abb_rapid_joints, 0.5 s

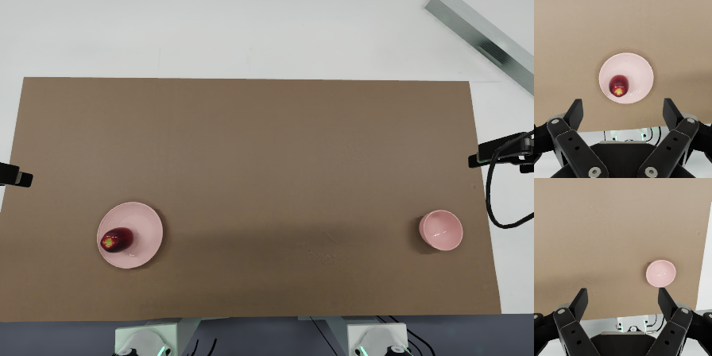R joints -6 1 5 -85 0 85 7, 549 -404 375, -2 1 -100, -11 -99 0, 88. L joints 1 -3 -4 -86 -1 81 4, 519 420 389, -4 -1 -100, -6 -100 1, 88. Camera 465 3 759, 16 -2 -99, 0 -100 2
T_ROB_R: MoveAbsJ [-5.9,1.3,5.1,-84.8,-0.2,84.7,7.0], vmax, fine, tool0;
T_ROB_R: g_MoveTo 87.6;
T_ROB_L: MoveAbsJ [1.1,-2.9,-3.6,-86.1,-0.8,81.5,4.4], vmax, fine, tool0;
T_ROB_L: g_MoveTo 87.6;

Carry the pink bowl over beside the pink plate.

T_ROB_R: MoveAbsJ [-7.7,-3.4,2.6,-95.1,1.9,90.4,2.4], vmax, fine, tool0;
T_ROB_R: g_MoveTo 74.8;
T_ROB_L: MoveAbsJ [3.2,-5.1,-0.6,-94.5,-6.3,86.0,10.8], vmax, fine, tool0;
T_ROB_L: g_MoveTo 74.5;
